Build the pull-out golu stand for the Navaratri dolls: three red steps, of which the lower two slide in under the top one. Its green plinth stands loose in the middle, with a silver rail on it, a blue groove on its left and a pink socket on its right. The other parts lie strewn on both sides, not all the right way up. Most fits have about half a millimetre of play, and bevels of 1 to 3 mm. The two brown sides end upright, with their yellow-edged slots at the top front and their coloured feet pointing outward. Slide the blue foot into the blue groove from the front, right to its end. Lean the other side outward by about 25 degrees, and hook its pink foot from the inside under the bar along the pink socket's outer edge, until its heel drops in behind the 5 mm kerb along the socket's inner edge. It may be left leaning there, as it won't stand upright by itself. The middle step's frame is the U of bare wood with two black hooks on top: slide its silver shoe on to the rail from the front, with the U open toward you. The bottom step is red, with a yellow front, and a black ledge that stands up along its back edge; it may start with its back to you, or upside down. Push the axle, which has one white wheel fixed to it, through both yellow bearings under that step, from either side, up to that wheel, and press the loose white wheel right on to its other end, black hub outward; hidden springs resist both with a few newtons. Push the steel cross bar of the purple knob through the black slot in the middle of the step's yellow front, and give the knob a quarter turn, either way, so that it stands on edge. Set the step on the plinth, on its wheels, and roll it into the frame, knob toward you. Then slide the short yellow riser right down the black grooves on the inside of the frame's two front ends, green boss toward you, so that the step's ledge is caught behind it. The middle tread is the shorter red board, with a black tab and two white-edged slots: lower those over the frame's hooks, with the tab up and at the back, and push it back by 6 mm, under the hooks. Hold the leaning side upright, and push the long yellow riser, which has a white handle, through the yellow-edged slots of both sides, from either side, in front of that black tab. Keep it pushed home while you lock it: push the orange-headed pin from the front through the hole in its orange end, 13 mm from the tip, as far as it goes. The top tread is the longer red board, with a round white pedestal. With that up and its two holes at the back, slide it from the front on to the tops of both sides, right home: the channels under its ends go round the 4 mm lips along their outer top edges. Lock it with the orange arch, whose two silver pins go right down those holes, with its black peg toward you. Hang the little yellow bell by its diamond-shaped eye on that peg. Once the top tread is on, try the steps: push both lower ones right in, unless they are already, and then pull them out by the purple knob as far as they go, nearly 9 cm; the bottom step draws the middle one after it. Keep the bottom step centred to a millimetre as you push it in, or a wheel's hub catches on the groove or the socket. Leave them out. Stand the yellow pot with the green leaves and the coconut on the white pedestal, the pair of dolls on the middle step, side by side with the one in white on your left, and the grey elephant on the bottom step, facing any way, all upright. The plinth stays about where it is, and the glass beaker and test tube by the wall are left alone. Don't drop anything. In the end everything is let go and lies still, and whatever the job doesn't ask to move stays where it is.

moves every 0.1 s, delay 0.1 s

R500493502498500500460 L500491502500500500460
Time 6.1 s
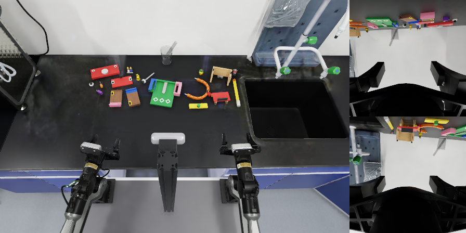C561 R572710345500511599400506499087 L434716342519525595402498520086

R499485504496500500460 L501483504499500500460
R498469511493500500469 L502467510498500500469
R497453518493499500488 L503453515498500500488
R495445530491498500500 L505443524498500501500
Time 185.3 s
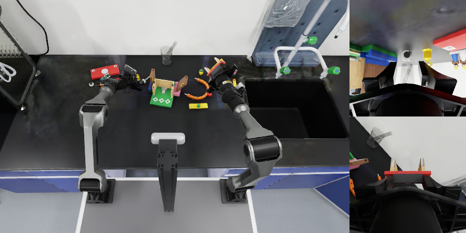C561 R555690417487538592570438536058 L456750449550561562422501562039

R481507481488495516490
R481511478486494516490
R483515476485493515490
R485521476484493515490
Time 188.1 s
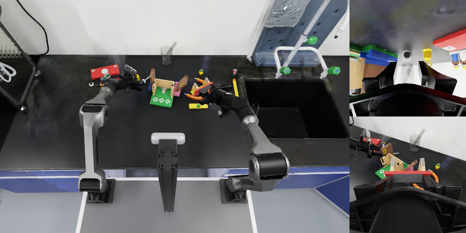C561 R543697396455552573586503551058 L456750449550561562422500562039

hold
L502505502
L503510504501499499500
L505515506
L506519508
L506519507
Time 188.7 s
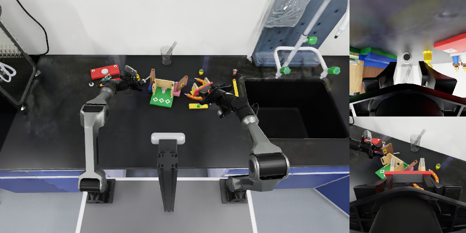C561 R543697396455552573586503551058 L457753450549560563421500561039

L505515507
L505511506
L504508506
L503505504
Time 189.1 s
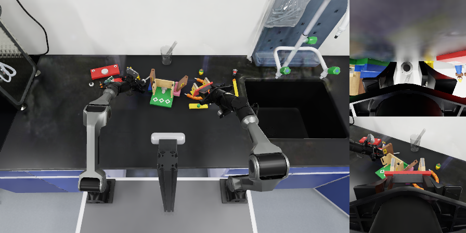C561 R543697396455552573586503551058 L458758451549560563421500561039

L503502503
L502502501
L501502500
L502502500499501500461
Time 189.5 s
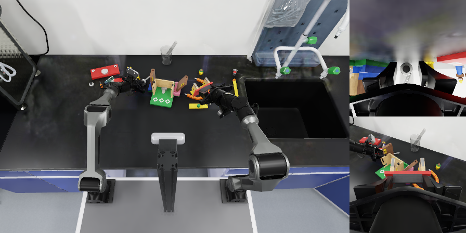C561 R543697396455552573586503551058 L458758452549560563421500561039

L501503500499501500461
L501502500499501500476
L502502500499501500488
L502502500500501500489
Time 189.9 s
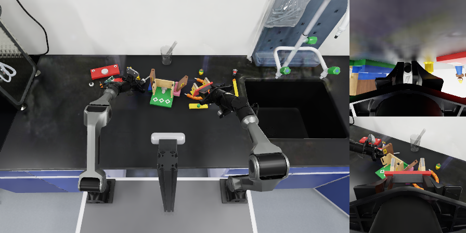C561 R543697396455552573586503551058 L458758452549560563421500561013

L502502499500501499489
L503494498
L503486498500502499490
L502478498
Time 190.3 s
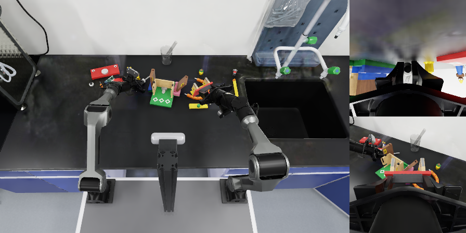C561 R543697396455552573586503551058 L459758452549560563421500562013

L501470499
L499467501
L498468503502498500490
L497477503
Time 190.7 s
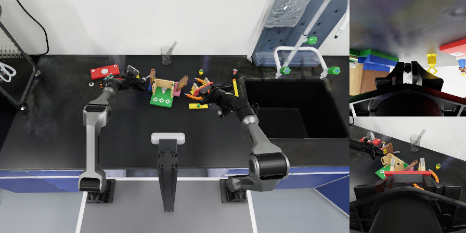C561 R543697396455552573586503551058 L459752451551561561422502563013

L497484503
L498489503
L498490503
L498490503
